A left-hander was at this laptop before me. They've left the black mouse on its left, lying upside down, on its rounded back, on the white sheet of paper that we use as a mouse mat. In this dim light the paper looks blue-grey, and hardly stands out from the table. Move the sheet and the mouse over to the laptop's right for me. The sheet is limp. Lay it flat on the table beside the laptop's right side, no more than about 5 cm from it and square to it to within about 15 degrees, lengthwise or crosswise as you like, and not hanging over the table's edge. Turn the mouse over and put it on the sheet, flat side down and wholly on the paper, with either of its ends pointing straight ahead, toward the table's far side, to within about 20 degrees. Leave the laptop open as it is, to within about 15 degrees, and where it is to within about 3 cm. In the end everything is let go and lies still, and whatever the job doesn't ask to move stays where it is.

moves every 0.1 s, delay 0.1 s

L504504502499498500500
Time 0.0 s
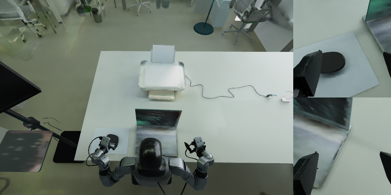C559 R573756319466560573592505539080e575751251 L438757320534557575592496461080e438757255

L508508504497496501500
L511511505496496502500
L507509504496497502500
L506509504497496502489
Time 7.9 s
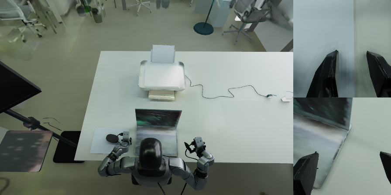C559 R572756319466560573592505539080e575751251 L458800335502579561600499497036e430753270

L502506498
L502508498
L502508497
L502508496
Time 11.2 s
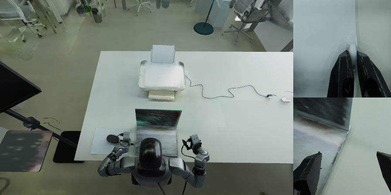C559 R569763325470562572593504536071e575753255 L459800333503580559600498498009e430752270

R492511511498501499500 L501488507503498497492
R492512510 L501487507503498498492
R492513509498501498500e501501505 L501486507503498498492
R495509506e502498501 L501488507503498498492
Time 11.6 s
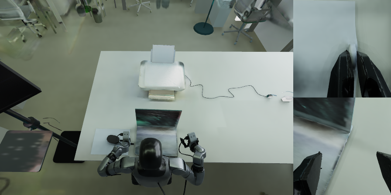C559 R567766328471563572594504534071e575755258 L459798333504581559600496499009e430752270

R492508506499499500493 L502489508504497497492
R493508508499500499493 L503489509504497497492
R491510510 L504488509504496496492
R490511510498500499500 L505488509504496495492
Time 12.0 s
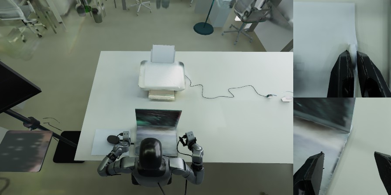C559 R565770331472564571594503534064e575755259 L460797333504581558600494502009e430752270

R491512510e503500508 L506488509504496495492
R492512510498501499500e503499508 L506487509505496495492
R489511509498500500500 L506487509505496495492
R491508508 L504488509504496496492
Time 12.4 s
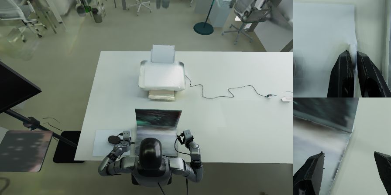C559 R563773335474566570595502532064e575756262 L461796334505581559599490505009e430753270

R490507506498499499495 L506490506503496497492
R487507505497499500495 L508491505504496496492
R485507505497498500500e502499510 L511492503504497496492
R483508503497498500500e503498508 L511492503503497496492
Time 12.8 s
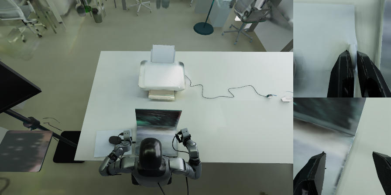C559 R560776337475568569595503532060e575758266 L463794334506580560599486509009e432755270

R482507504497497501500 L511492502503497496492
R482506505498497501500 L511492503503496496492e508511499
R485506504498498501500 L510492503503497496492e508510498
R485505501498498501500 L510493502503498498492
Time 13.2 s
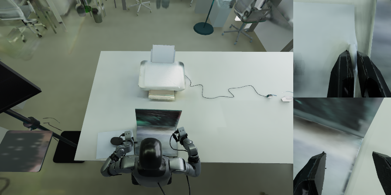C559 R555779339473570566594504534060e575758270 L467794333507580560598482512009e434757270

R483503500497497501500e500500509 L510492503504499499492
R481502499497496501500e502498510 L513493503504499498492
R479501498497495502500 L515494502503500497492
R479500500498495502500 L518493501503500496492
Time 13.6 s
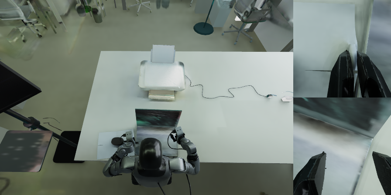C559 R550780339471572563593506536060e574759273 L469794333504579561598484514009e436760270

R479501498497495502500 L520493500503500495492
R480502498497496501500 L520493500503500495492
R483502498497496501500e500499508 L517493502503500495492
R482501497497495501500e502497507 L518493503503500495492
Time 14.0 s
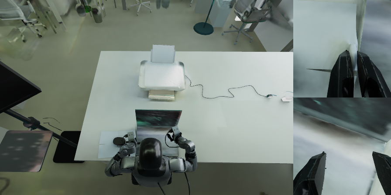C559 R544781339468573560592508539060e572761277 L472794332504579561598484514009e439763270

R480500498498495502500 L519493503503500495492
R478499499498495503500 L521493503503501495492
R479499499498496503500 L523492504503502494492
R480500497498495502500e506493507 L524492505504502493492
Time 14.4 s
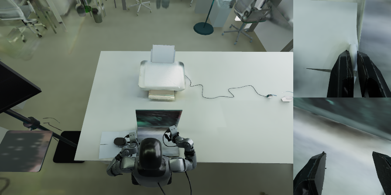C559 R538781339465575557590511541060e572760280 L474795331501580560598487515009e441765271

R481500497498495502500e510490506 L524492505504502493492
R482499498498496502500 L523491506504502493492
R481498498498496503500 L522490506504502493492
R487497499499497502500 L519490506504502492492
